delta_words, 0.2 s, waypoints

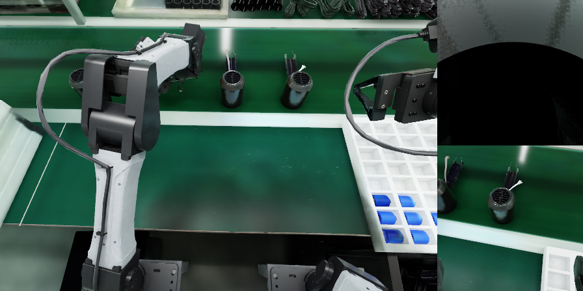R 283 289 259, -14 61 78, 98 0 18, 98. L -221 497 488, -79 52 33, 38 0 93, 74. Camera 571, -1 89 45, 100 1 0

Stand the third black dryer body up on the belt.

R right 0 open 1 L up 5 away 2 tipaway 1 close 40
